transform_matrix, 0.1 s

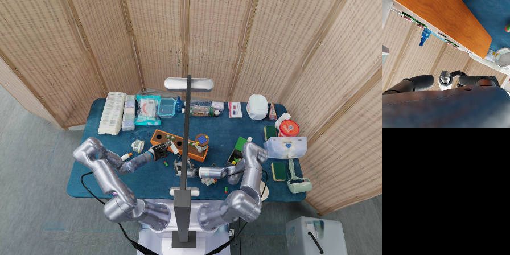R 329 35 143, 93 31 -20, -36 81 -45, 37, tips -13 96 122, -23 133 135, -28 82 85, -45 82 78, -63 85 73. L 402 88 181, 52 -82 24, 53 9 -84, 25, tips -5 93 119, 14 120 146, 16 84 79, 34 89 74, 51 88 66. Camera -188 -7 1331, 52 -1 -85, 2 -100 3
right matrix: -0.025 -0.364 0.931 0.329 -0.493 0.815 0.305 0.035 -0.870 -0.451 -0.200 0.143; gripper: 0.037; thumb: -0.013 0.096 0.122; index: -0.023 0.133 0.135; middle: -0.028 0.082 0.085; ring: -0.045 0.082 0.078; little: -0.063 0.085 0.073
left matrix: -0.669 0.531 0.520 0.402 -0.565 0.092 -0.820 0.088 -0.484 -0.842 0.238 0.181; gripper: 0.025; thumb: -0.005 0.093 0.119; index: 0.014 0.120 0.146; middle: 0.016 0.084 0.079; ring: 0.034 0.089 0.074; little: 0.051 0.088 0.066

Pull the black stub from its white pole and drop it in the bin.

right matrix: -0.022 -0.364 0.931 0.337 -0.493 0.814 0.306 0.038 -0.870 -0.453 -0.197 0.142; gripper: 0.034; index: -0.023 0.134 0.135
left matrix: -0.667 0.532 0.521 0.402 -0.566 0.092 -0.819 0.088 -0.484 -0.842 0.240 0.181; gripper: 0.000; thumb: -0.005 0.092 0.119; index: 0.014 0.119 0.146
